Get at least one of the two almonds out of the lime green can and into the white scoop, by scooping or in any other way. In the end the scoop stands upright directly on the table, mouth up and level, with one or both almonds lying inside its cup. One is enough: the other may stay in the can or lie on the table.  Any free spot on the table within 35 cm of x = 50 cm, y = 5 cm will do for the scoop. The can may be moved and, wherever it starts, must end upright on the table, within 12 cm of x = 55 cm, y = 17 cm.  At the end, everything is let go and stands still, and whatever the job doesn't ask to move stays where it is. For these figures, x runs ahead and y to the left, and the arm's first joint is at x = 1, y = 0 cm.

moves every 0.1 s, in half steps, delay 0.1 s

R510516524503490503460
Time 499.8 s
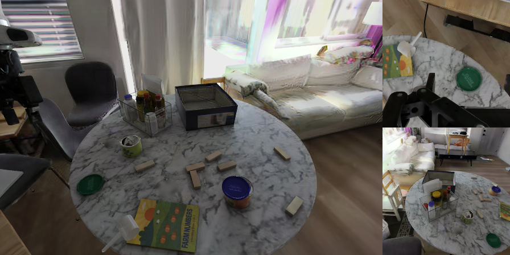C535 R402567340515594470408524530084e344479254

R520534546505480506460
R527548562506472508460
R533556572505468510462
R538560576505466512472
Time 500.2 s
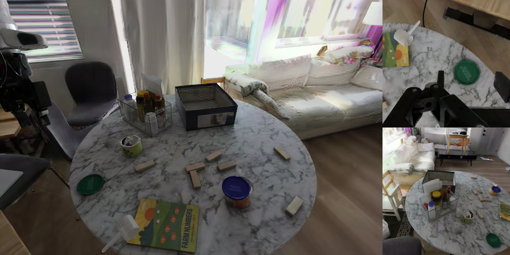C535 R405573349515596476404520520050e348477259

R539558578505466512481
R535544565504472507490
R536540569504472507500
R539540574504470507500
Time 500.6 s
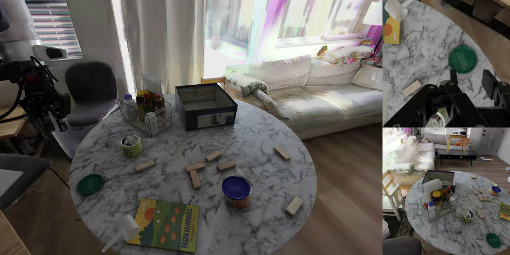C535 R409581356513597480401515509035e353474267

R543544581506468508500
R538538570503474505500
R539542572503474505500
R540544576505470506500
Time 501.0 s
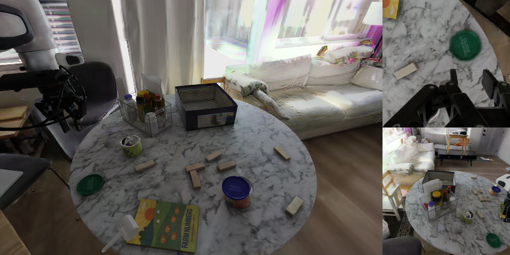C535 R413588367511598485401511495035e360473277

R542548583506468508500
R538540570504472507500
R537544572504472507500
R536546577506472508500
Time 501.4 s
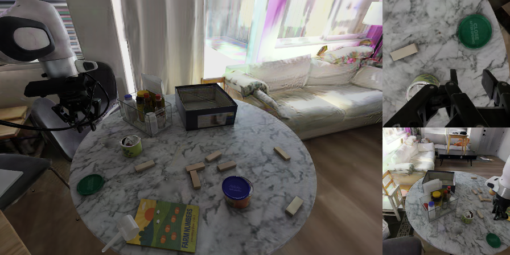C535 R418594376510599489402508481035e367473288

R537550586505470510500
R530542576505476510500
R531546578505474510500
R532548582507472511500
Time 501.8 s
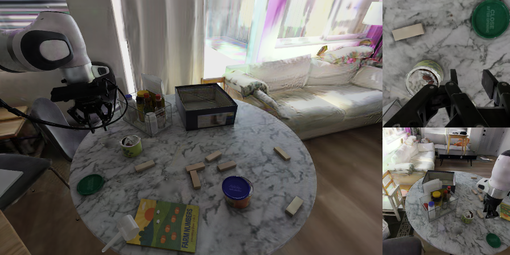C535 R422601385508599492405505469035e372475298

R531550584507472511500
R530546576507476511500
R526548562505478510500
R523546550506480508500
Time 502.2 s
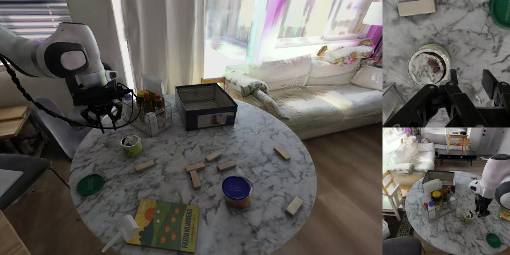C535 R425608394505600495409502458035e377479306

R519542541506482508500
R517534534507486506500
R517528528507488506500
R515522525505490506500
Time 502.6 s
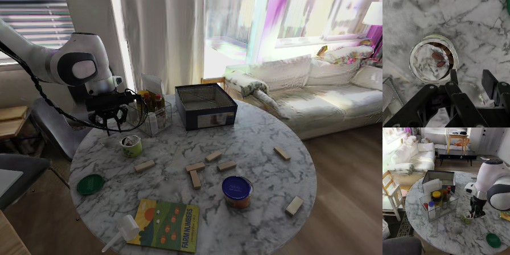C535 R427614397503600497412501452035e380481311

R514518523505490506500
R512518522505490504500
R512518522507492504500
R510518522505492504500
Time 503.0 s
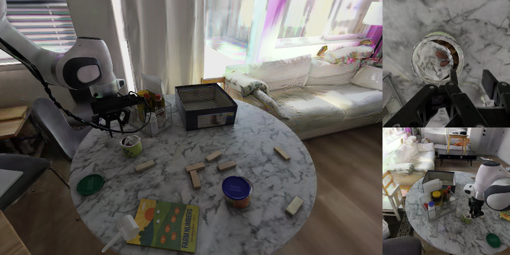C535 R428616398502600498415500448035e382483313

R509512519505494506500
R508506517505496504500
R506502516505498504500
R504500514
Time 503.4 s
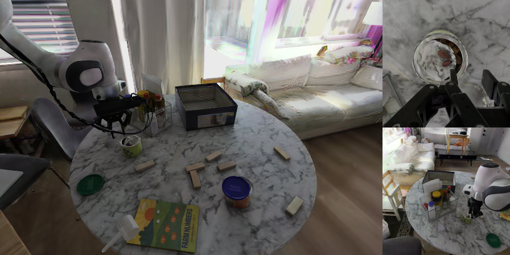C535 R428617399501600498415500447035e383483314

R502500513
R502500513
R503500509
R504502507
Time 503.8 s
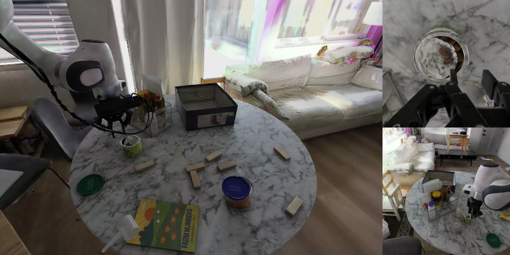C535 R428617400500600500415500447035e383484315

R503502505
hold
hold
hold
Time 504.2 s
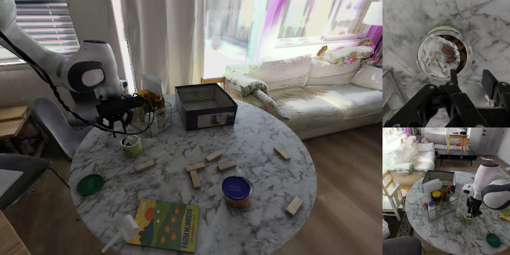C535 R429618401500600500416500446035e384484315

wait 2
R504516487
R509534476
R509552476
R504564478
R501556484
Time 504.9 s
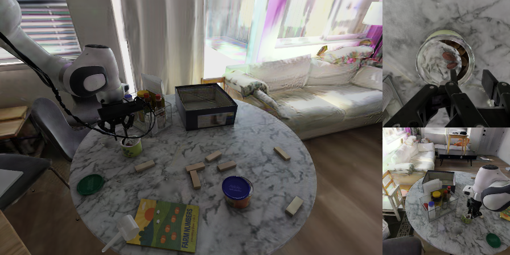C535 R430624399500600500415500447035e386486317

R497546489
R497528491
R497514491
R497504491498498499465
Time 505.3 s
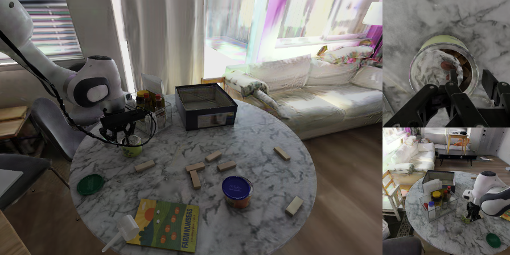C535 R430629399499600500415500447035e387488320

R498500491498498499466
R498498491498500499468
R498498491498500499478
R498498491498500499487
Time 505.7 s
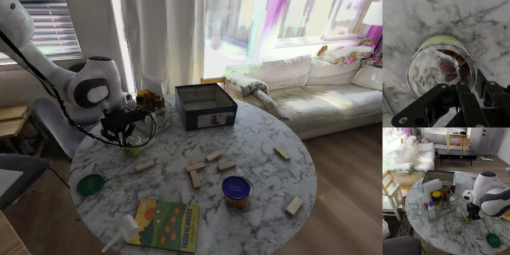C535 R430629399499600500415500447008e387488320

R498498491498500499493
R498498491498500499493
R498498491498500499493
R498498491
R498498491
R498498491
R498498493
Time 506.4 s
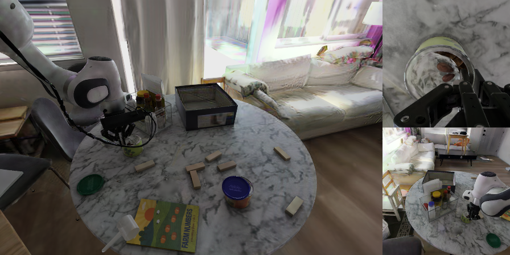C535 R430629398499600500415499447008e387488320

R489468495501504498493
R480438496501508498493
R454444501501512498493
R436456504501514498493
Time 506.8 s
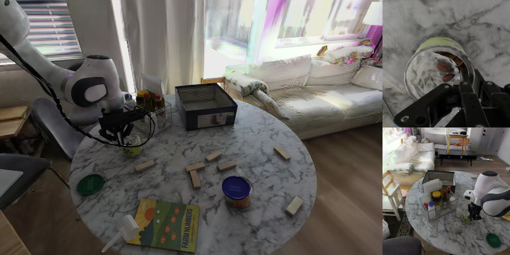C535 R427625397500600500414499449008e385486317

R430478504501516498493
R434492503500514500493
R457496504501510498493
R479504506502510499493
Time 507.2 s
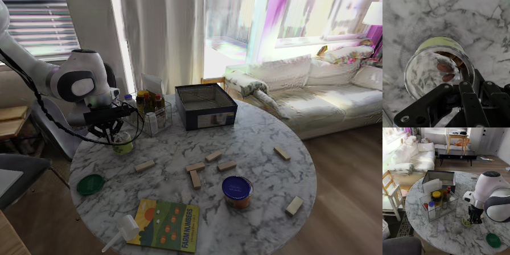C535 R418624397499600498412498452008e381483315

R493510510503508497493
R499514512505508497493
R501518517505508497493
R501520519505508497493
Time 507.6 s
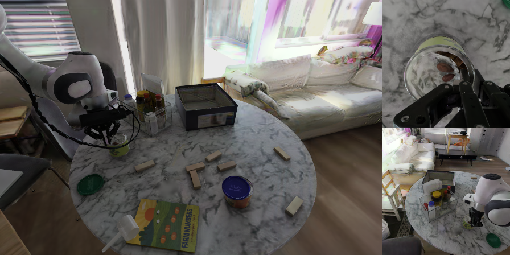C535 R416626395499600498411498455008e381483316

R501522523505508497493
R501524525505506497493
R501524525505506497493
R501518525505506497493
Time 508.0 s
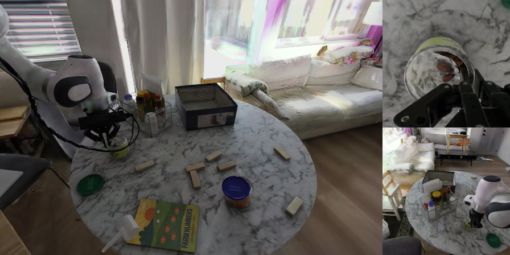C535 R416628395498600498410498456008e381484316

R503512526505504497493
R503508526505504497493
R503506526505504497493
R503506526505504497493
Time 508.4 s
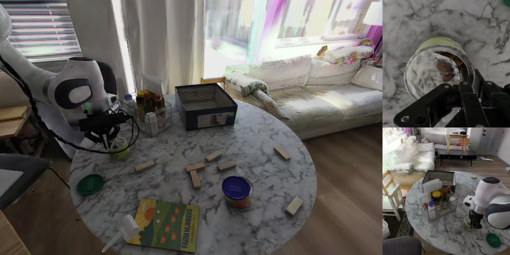C535 R416629395499600498410498457008e382485317

R503506526505504497493
R502506521
R503504518
R503504511
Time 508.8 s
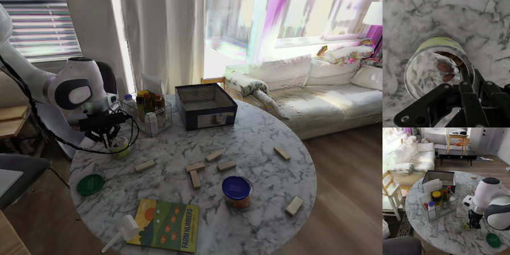C535 R416629397500600500409500458008e382485318

R504504507
R503504503
R502504499
R501504496
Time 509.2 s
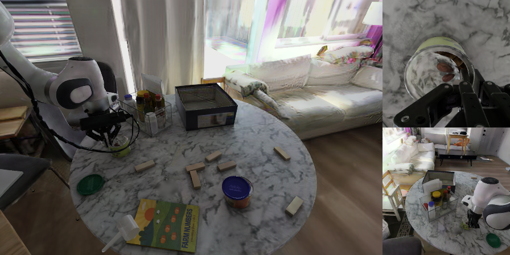C535 R416629398500600501409500458008e382485318

R501504496
R501504496
R501504496498500499516
R501504496498500499516
R501504496498500499515
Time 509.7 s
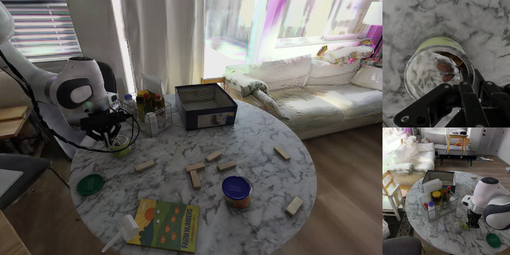C535 R416630398500600500409500458020e382486319

R501498498500500500506
R503492503
R503488503
R504490501
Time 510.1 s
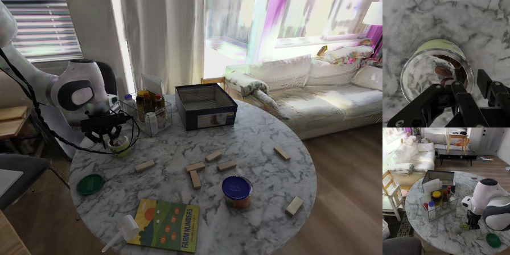C535 R416631398500600500409500458023e383486319

R501492498
R499492498
R499492498
R499492498
R500456494496498499500
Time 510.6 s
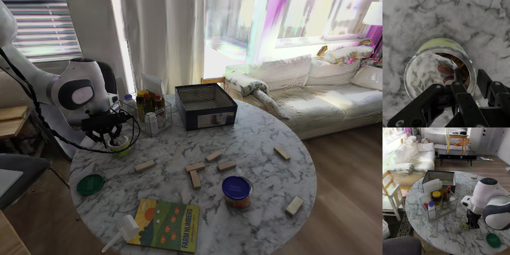C535 R417630399500600500409500458023e382485318

R499422489494496498500
R515404456483492495540
R528400425473488492540
R539430403469488491540
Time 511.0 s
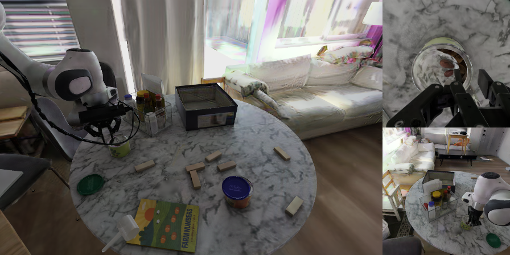C535 R418619395503600495411500455034e380482313

R543460396471488491540
R541488397473490494540
R537502396473488494533
R535504396472486496524
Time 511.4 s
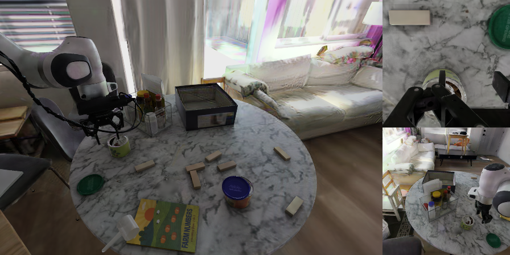C535 R427614380509598480413498451074e378479307

R534500399474486496515
R534496399474486496507
R536494398475484495500
R536492400475484495500
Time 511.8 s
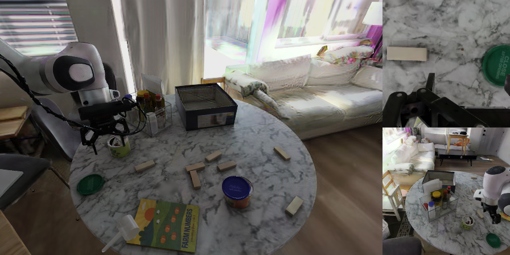C535 R433615368513594470415495447085e379479305

R536492400474484496500
R534492399474484496500
R536494400476486497500
R536494400476486497500
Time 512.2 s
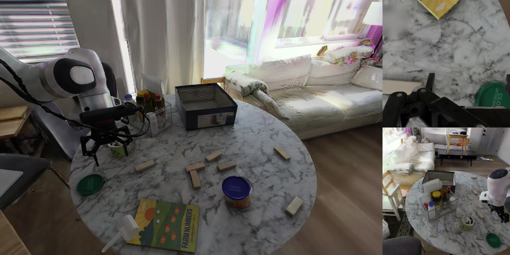C535 R440615353520589458419492443085e379478303

R536492400474486496500
R535492402474484496500
R535492402474484496500
R532494405476486497500
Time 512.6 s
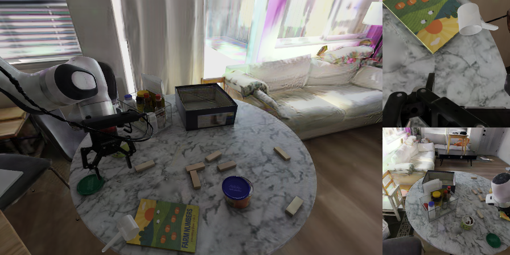C535 R446615341526583450421488440085e380478302

R530494413477488500500
R523494430481490501500
R516504446483490501500
R510514459485490500500
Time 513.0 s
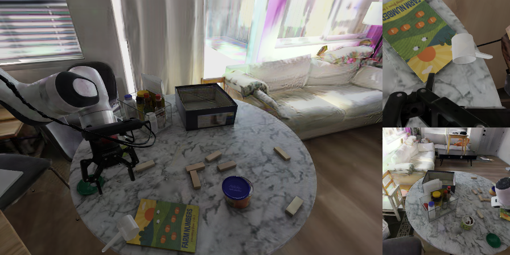C535 R451615330530577444423484438085e381478301

R508520467485490500500
R507524471487492500500
R507526477487496500500
R506526479490498499500
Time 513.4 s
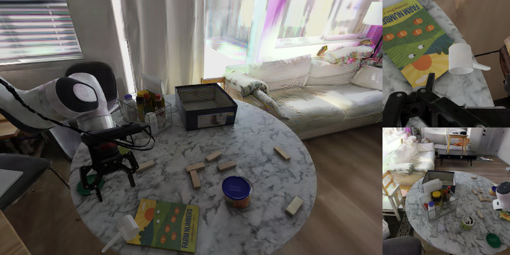C535 R452617326533574441426481435085e382478302

R508524481490498499500
R510524482492498500500
R509524484492498500500
R508518488494500498500
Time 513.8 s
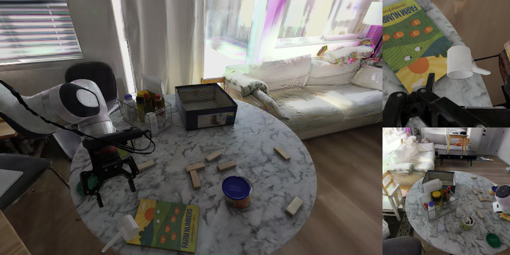C535 R452619324534572439427479434085e383479304

R507514492
R506510495
R505508497
R505508497
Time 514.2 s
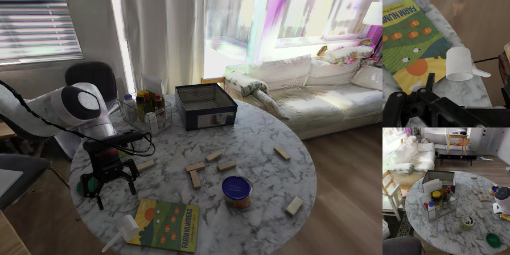C535 R452620323535571439427479435085e384480305

R505508497
R504506501
R503504503
R503502505
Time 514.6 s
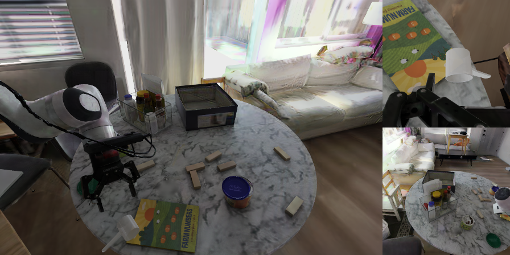C535 R453621323534570438427479435085e384480306

R501500504
hold
hold
hold
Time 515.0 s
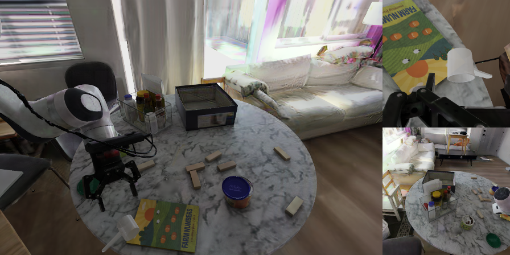C535 R453621323535570438427479435085e385481307

hold
R503518490503498497500
R508538479506498493500
R508552473509496492500
R505560468509498492500
R502556471507498496500
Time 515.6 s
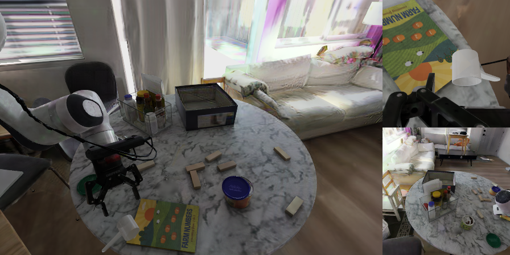C535 R456626321539570441427484433085e387482308

R503550476
R502540480
R503532484
R501524488
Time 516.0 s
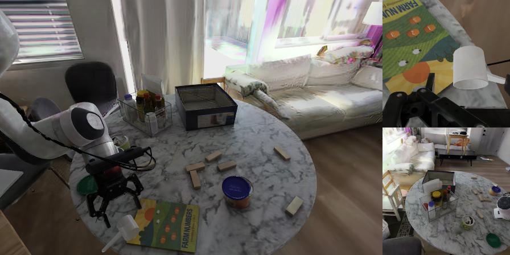C535 R456632318540571442428486433085e390484311

R502516492
R502510494502502501460
R503506497502502501460
R502504499502500501460
